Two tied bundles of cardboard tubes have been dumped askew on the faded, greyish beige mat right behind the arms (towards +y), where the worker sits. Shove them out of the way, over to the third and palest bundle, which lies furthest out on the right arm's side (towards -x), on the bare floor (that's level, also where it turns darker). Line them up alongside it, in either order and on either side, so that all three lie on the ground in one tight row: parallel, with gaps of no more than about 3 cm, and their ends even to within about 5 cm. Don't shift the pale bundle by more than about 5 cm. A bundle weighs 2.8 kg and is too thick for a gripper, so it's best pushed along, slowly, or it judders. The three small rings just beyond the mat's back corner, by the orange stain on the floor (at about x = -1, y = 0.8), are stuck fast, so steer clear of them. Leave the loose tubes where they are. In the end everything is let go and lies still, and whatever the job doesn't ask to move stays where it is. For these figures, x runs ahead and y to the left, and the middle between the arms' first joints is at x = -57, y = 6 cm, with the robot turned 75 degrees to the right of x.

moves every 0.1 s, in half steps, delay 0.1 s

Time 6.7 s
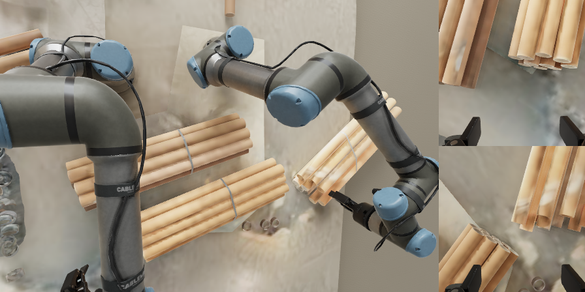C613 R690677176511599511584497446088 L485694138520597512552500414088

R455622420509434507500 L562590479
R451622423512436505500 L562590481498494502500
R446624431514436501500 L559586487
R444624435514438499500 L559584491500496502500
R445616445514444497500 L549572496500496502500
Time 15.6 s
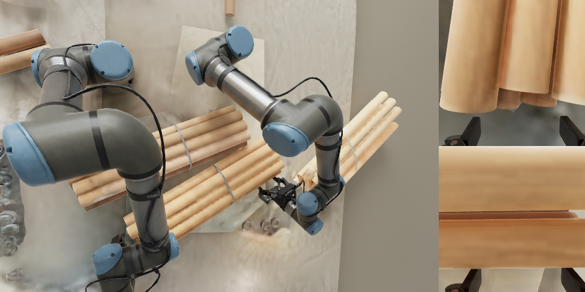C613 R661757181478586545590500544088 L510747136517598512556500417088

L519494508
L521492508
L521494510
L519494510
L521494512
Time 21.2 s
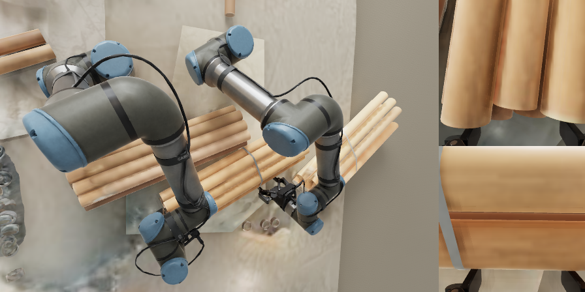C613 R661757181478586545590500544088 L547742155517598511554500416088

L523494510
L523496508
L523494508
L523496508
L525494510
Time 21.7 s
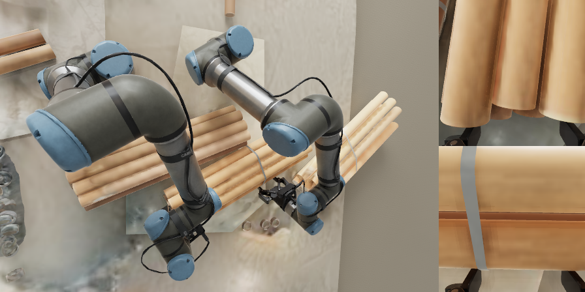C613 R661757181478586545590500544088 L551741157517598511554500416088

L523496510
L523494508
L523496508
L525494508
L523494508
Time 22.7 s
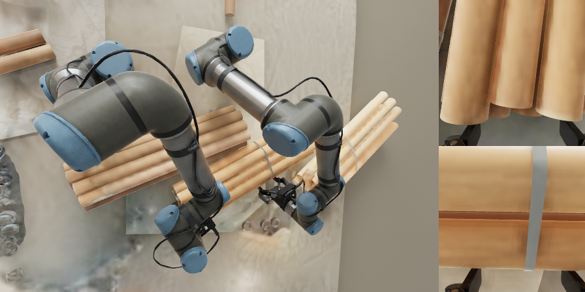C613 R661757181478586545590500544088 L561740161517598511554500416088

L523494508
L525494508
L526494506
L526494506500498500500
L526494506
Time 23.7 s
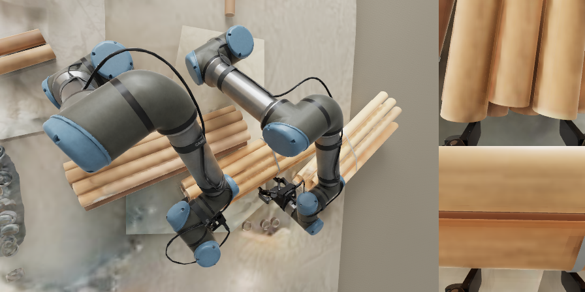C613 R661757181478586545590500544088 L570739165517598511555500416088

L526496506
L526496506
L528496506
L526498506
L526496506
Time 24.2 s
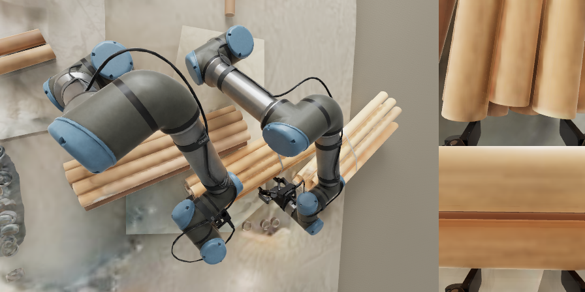C613 R661757181478586545590500544088 L575738166517598512555500417088

L526496506500498500500
L526496506
L525498508
L523498508
L525498508
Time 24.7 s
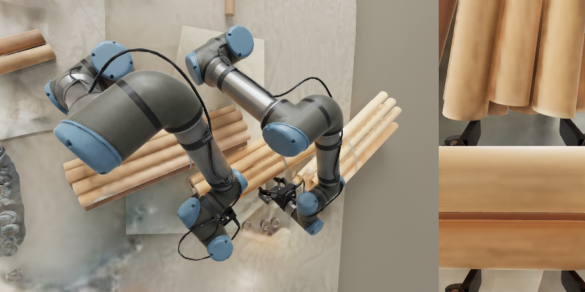C613 R661757181478586545590500544088 L579738168517598512556500417088

L526496506500498498500
L526496506
L526496506
L526496506
L525498508500498500500
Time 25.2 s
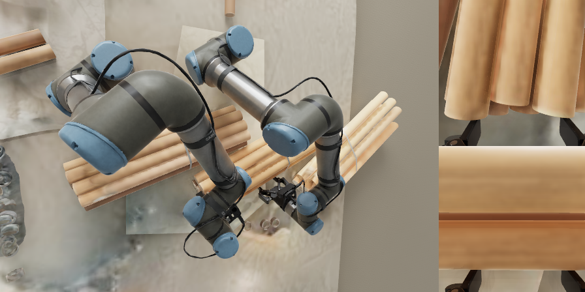C613 R661757181478586545590500544088 L584737170517598512556500417088

L526496506
L525498508
L525496508
L525498508500498500500
L526496506
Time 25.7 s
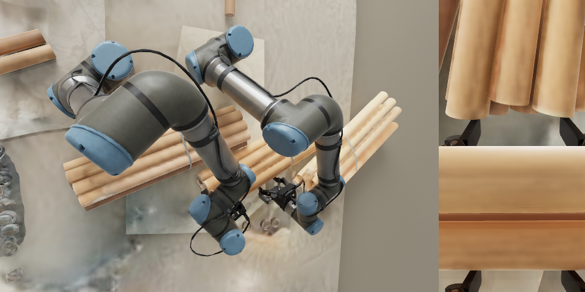C613 R661757181478586545590500544088 L588737171517598512557500418088

L518498504
L510498503
L504500500
L504500500
L504500500
L504500500
L504500500
L504500500
L504500500
L504500500
L504500500
L504500500
L504500500
R507500485 L489484491
R515498471 L476470480
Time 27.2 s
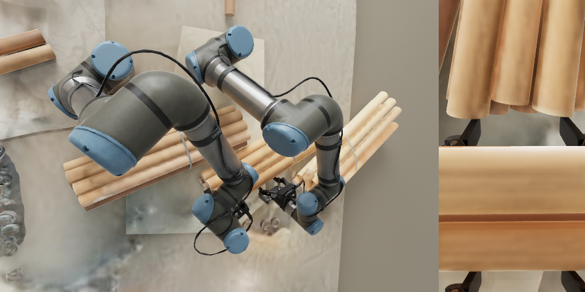C613 R661756181478586545590500544088 L590736172516598512558501418088

R520494460 L466430475
R518492459 L468400477
R515482463 L434400474
R513474467 L399424467498504498500
R510450479 L367462466498506500500
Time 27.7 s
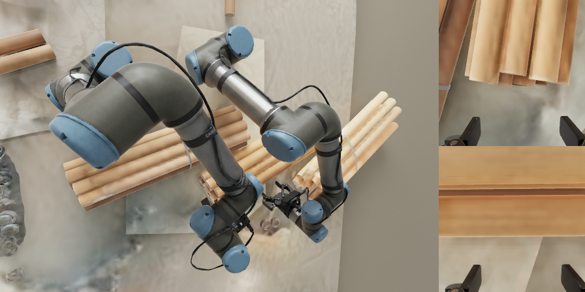C613 R665753173478586545590499544088 L580720167517598512558501418088

R505434486 L360482467498506500500
R503402494490500495500 L352500475500506502500
R503376492481500490500 L351498479500506500500
R489358491475506488500 L350498491500508500500
R477360490475510490500 L350498497498506500500
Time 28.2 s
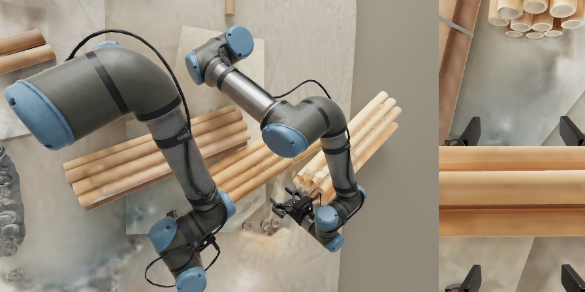C613 R666733170482590539590499544088 L548717161517598511553500415088

R425406481478536496500 L351500507498508500500
R386450474484556501500 L350500511500506500500
R356490473490572503500 L354498519500508500500
R357496479490572501500 L353498525500506500500
R353500487490572501500 L356498535500508500500
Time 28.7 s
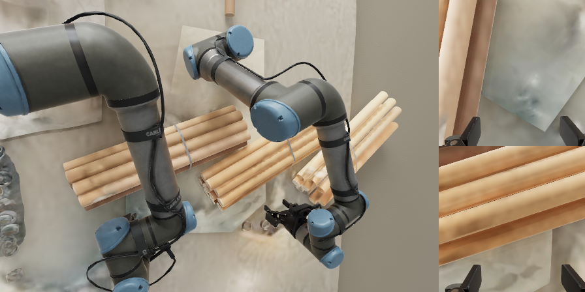C613 R645717165495595530600502509088 L514717163518598510548500412088

R352500493490572501500 L356500541500506500500
R353498503492570501500 L361500552500508500500
R353498509492572501500 L362502558500506500500
R354506517494572501500 L370518567500508500500
R355512523494572501500 L375536571500506500500
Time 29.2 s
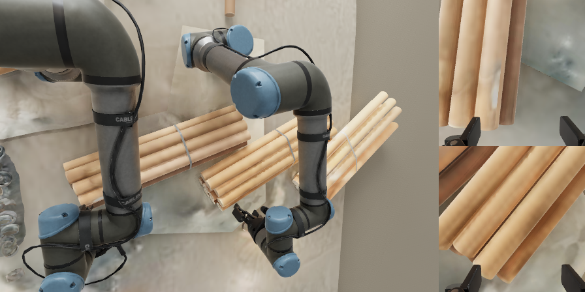C613 R611717165509597522588502453088 L482718174518598509543500410088

R375528527496564500500 L394548567498506500500
R391540526496556500500 L408548560500506500500
R422542519498540500500 L434538546
R440534515498530500500 L449530536
R473516508498514500500 L474516518
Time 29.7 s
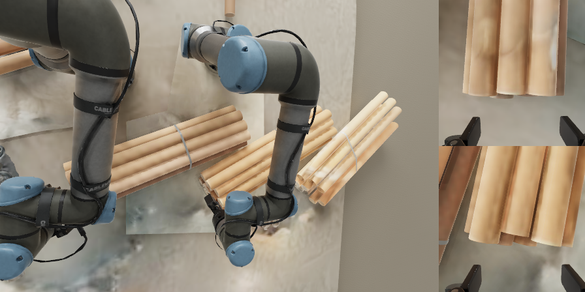C613 R586725171516598513560501420088 L460727187519598509539500408088

R490506503498506500500 L487508507
hold
hold
hold
R498520500
R496538500
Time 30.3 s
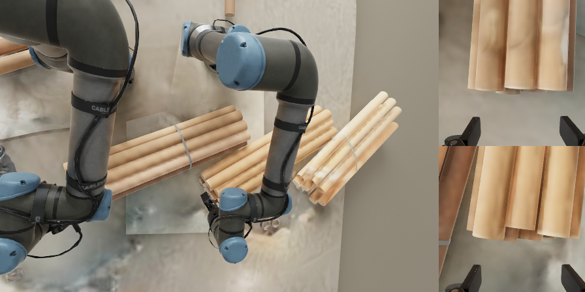C613 R584726171517598512556500417088 L458729189519598508539500408088

R496562500
R494572497
R498578500
R500578502
R511560509
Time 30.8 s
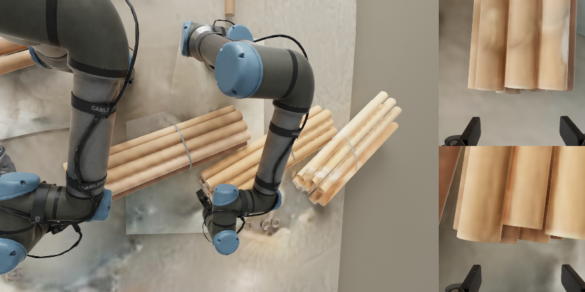C613 R583740171517598511556500417088 L458729189519598508539500408088

R521542512
R525518512
R523504510
R519494510
R519494510
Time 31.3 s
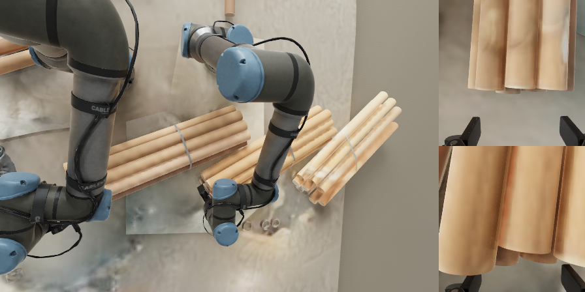C613 R587747173517598512556500417088 L458729189519598508539500408088

R521496508
R522496506
R524498506
R524496506
R525498508
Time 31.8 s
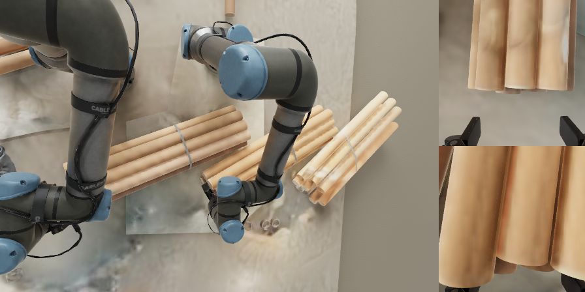C613 R591746175517598512556500417088 L458729189519598508539500408088

R525496508500498500500
R525498508
R524496506
R523498508
R525498508
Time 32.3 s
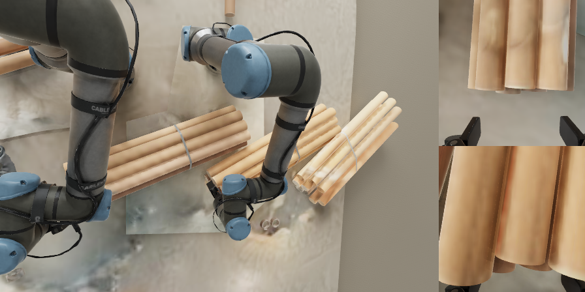C613 R596745177516598512557500418088 L458729189519598508539500408088

R525498508500498498500
R525498508
R523498508
R525498508
R525498508
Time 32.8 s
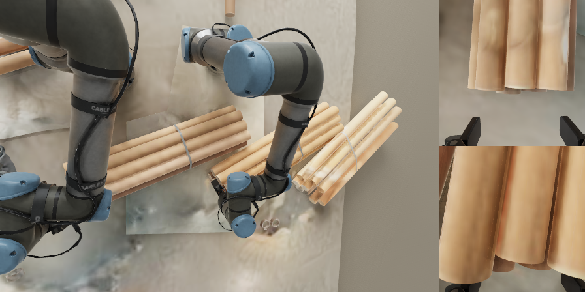C613 R601745178517598512558500418088 L458729189519598508539500408088

R525498508502498500500
R525498508
R523498508
R516498505
R508498503
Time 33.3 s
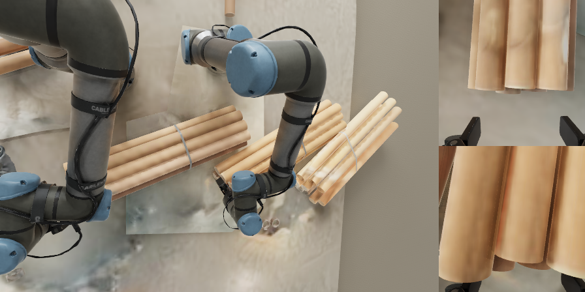C613 R606744180516598512558501419088 L458729189519598508539500408088

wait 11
R512500503
R520498506
R525498508
R525498508
R525498508
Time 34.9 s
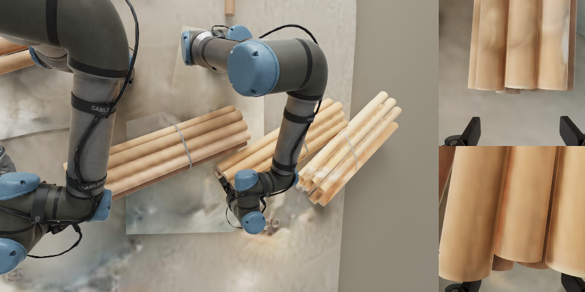C613 R609744181516598512558501419088 L458729189519598508539500408088

R525498508
R523498508
R523498508500498498500
R525498508
R525498508
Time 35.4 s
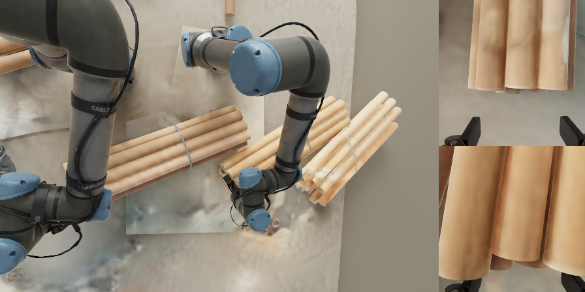C613 R613743182516598512559500419088 L458729189519598508539500408088

R525498508
R523498508
R525498508
R525498508
R525498508
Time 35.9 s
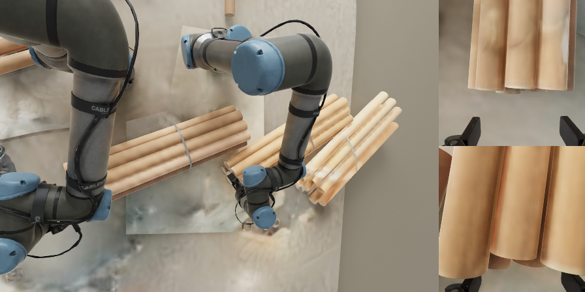C613 R618743184517598513559500419088 L458729189519598508539500408088

R525498508
R523498508500498500500
R523498508
R523498508
R525498510
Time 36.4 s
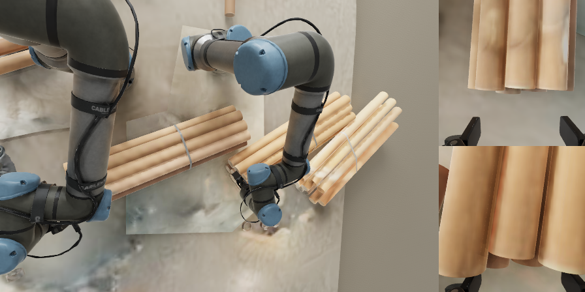C613 R623743185516598513560500420088 L458729189519598508539500408088

R525498510
R525498508500498498500
R525498508
R525498508
R525498510
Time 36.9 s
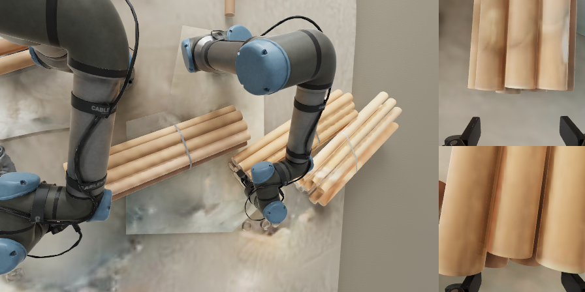C613 R628742187516598513561500420088 L458729189519598508539500408088

R523498508
R523498510500498500500
R523498508
R525498510
R523498508
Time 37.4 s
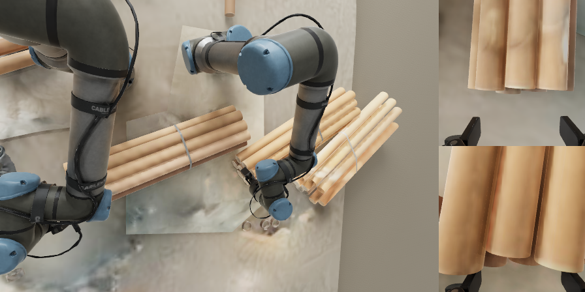C613 R633742189516598513561500421088 L458729189519598508539500408088

R525496510
R523498508500498500500
R525498510
R523498508
R523498510502498498500
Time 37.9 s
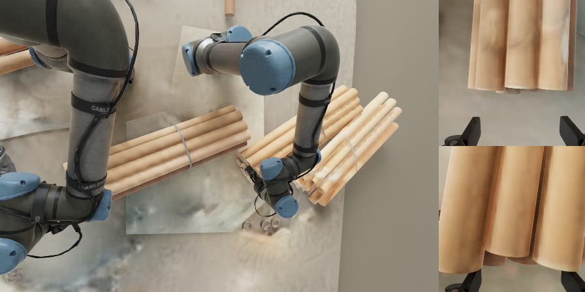C613 R637741191516598512562500421088 L458729189519598508539500408088

R523498510
R525498510
R525498510
R523498510
R523498510500498500500
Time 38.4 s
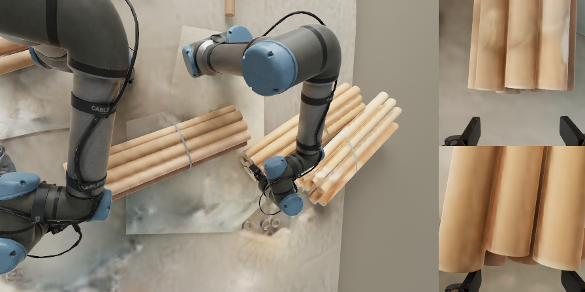C613 R642741193516598513562500422088 L458729189519598508539500408088

R525498510
R523498510
R515498507
R508500503
hold
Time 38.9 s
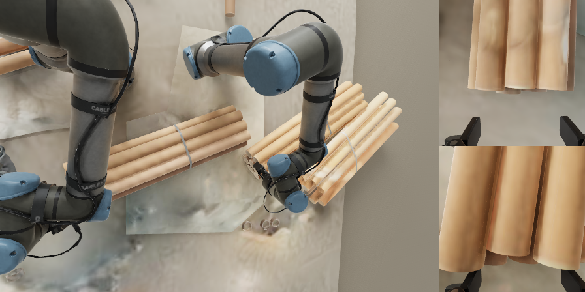C613 R646740194516598513563500422088 L458729189519598508539500408088

hold
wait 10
R509500507
R517498512
R523498516
R521498514
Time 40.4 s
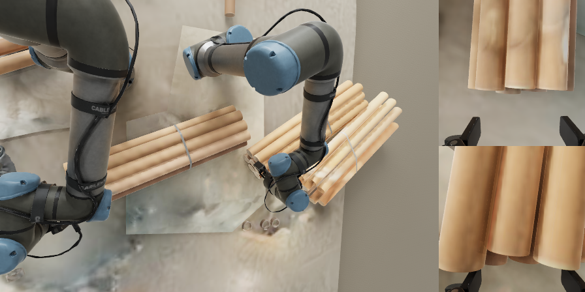C613 R647740195516598513563500422088 L458729189519598508539500408088

R521498514
R521498514
R523498516
R521498514
R521498514
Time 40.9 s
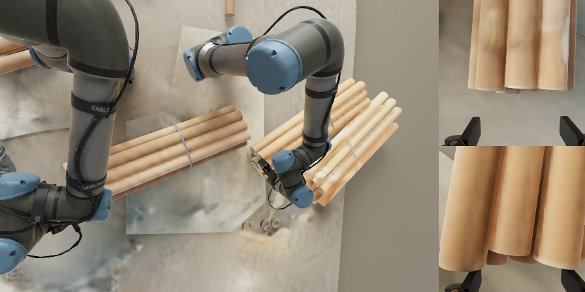C613 R652740198516598513563500422088 L458729189519598508539500408088

R521498514
R521498516
R521498516
R521498514
R523498512
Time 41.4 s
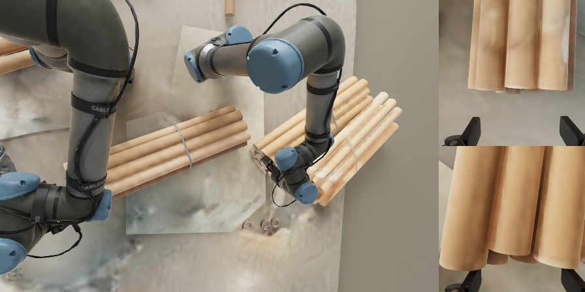C613 R655739201516598513563500422088 L458729189519598508539500408088

R523498510
R523498510
R523498512
R523498512500498498500
R523498512
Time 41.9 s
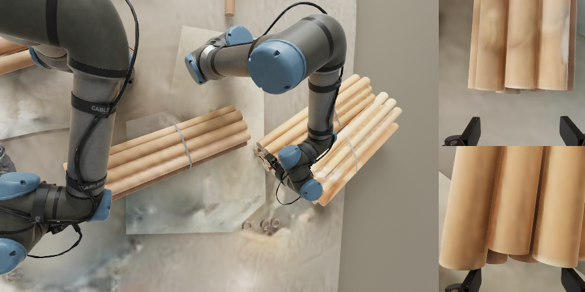C613 R660739203516598513563500423088 L458729189519598508539500408088

R523498510
R523498512
R523498512
R523496512
R523498512
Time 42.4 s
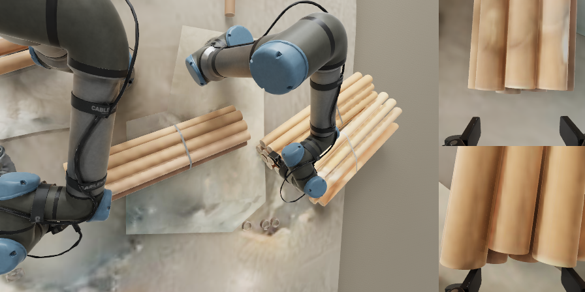C613 R664738206516598513564500423088 L458729189519598508539500408088

R523498512
R523498512500498500500
R523498512
R523498510
R523496510
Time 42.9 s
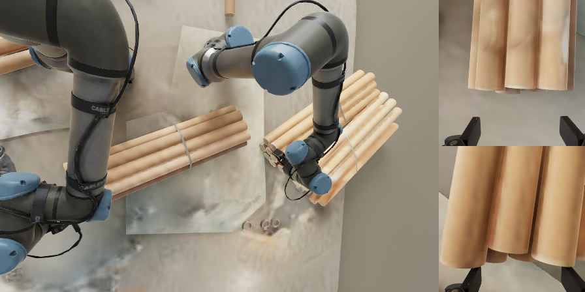C613 R669738208516598513564500423088 L458729189519598508539500408088

R523496512
R523496512
R523498512
R523498510
R523498510500498500500
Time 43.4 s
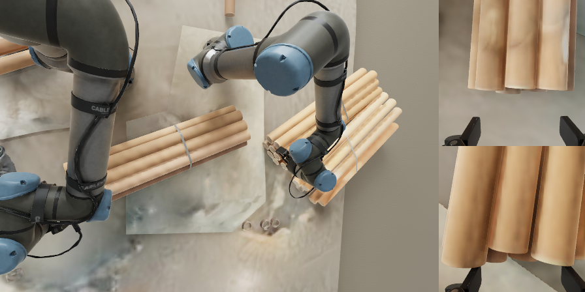C613 R673737210516598513564500424088 L458729189519598508539500408088

R523498512
R523498512
R523498512
R523496512
R523496512
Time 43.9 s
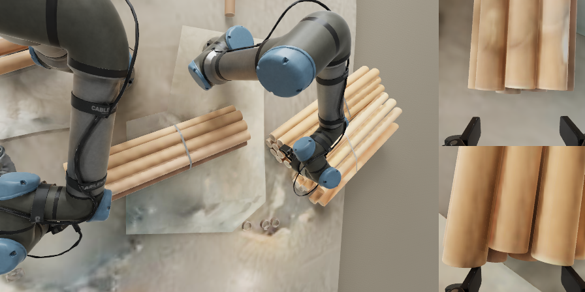C613 R678737212515598513565500424088 L458729189519598508539500408088

R523496510
R523496510500498498500
R525496510
R517498508
R510498505
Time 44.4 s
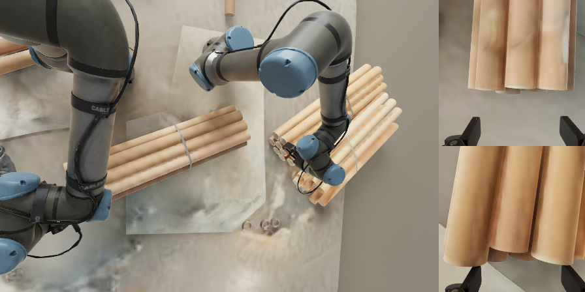C613 R682737215515598513566500425088 L458729189519598508539500408088

hold
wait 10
R491486489
R478472478
R470436473
R474408478
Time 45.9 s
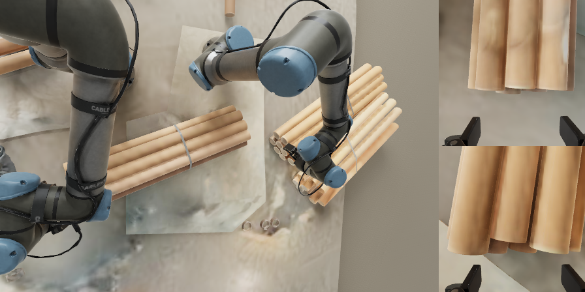C613 R680733213516598514566500425088 L458729189519598508539500408088

R485402507500518496500
R495418532501536492500
R503448554499562488500
R505466555497572486500
R504484563497580484500
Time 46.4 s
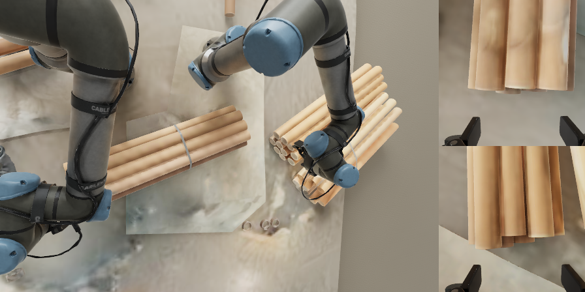C613 R678716217524597508544497410088 L458729189519598508539500408088

R506490567497578484500
R508502569497578484500
R506508569497580484500
R506518569497580484500
R506520569498580482500
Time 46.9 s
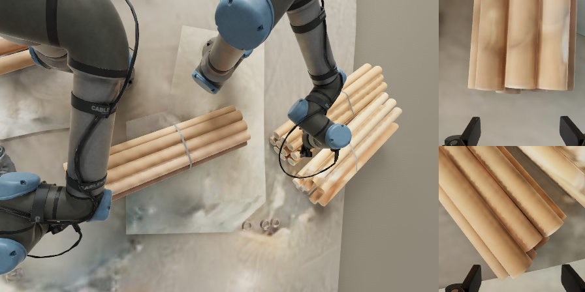C613 R679715233535593486481493402088 L458729189519598508539500408088

R506526569497578484500
R504528569499578484500
R504530563499570486500
R503528554499564486500
R502524540499548490500
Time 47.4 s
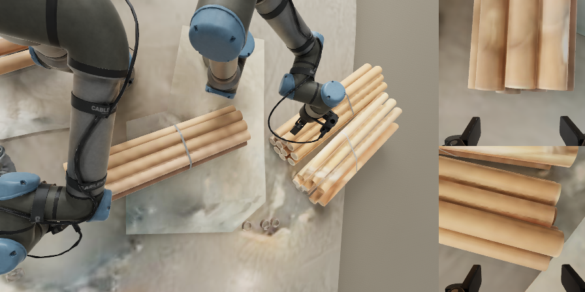C613 R681721248531588465428497431088 L458729189519598508539500408088

R501518532499536492500
R501510516498518496500
R499504506500506500500
hold
hold
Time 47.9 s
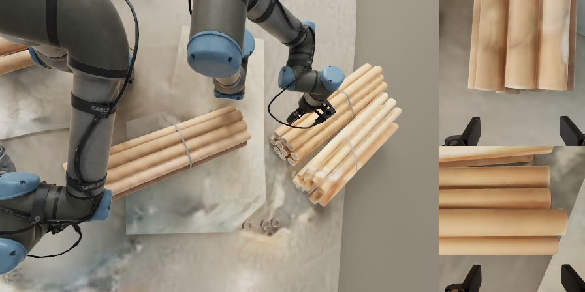C613 R681724253527587458416500446088 L458729189519598508539500408088

hold
hold
R506524505
R513546509
R519576512
R521586512
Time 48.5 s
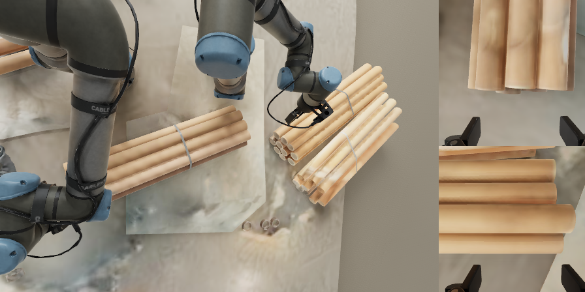C613 R682729254527587458416500446088 L458729189519598508539500408088

R519596508
R520596506
R516596495
R513596487
R514572475
